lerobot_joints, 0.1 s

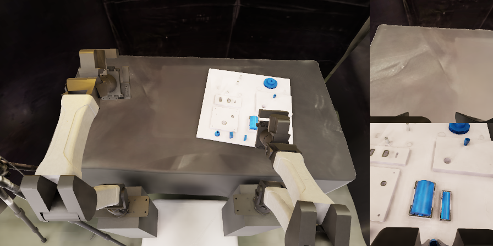R joints -6 52 19 -11 0 0, 236 -276 25, 70 -8 -71, -10 -99 0, 10. L joints -1 73 72 -43 -1 -1, 333 248 212, 72 0 -69, 0 -100 0, 73. Camera -145 14 821, 51 0 -86, -1 -100 -1
{"right_j1.pos": -6.2, "right_j2.pos": 52.5, "right_j3.pos": 18.8, "right_j4.pos": -11.1, "right_j5.pos": -0.2, "right_j6.pos": -0.5, "right_grip.pos": 14, "left_j1.pos": -0.6, "left_j2.pos": 72.8, "left_j3.pos": 72.1, "left_j4.pos": -43.0, "left_j5.pos": -0.7, "left_j6.pos": -0.6, "left_grip.pos": 99}

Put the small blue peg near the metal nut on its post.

{"right_j1.pos": -6.2, "right_j2.pos": 51.6, "right_j3.pos": 19.6, "right_j4.pos": -12.8, "right_j5.pos": -0.1, "right_j6.pos": -0.4, "right_grip.pos": 0, "left_j1.pos": -0.6, "left_j2.pos": 72.8, "left_j3.pos": 72.1, "left_j4.pos": -43.0, "left_j5.pos": -0.7, "left_j6.pos": -0.6, "left_grip.pos": 99}
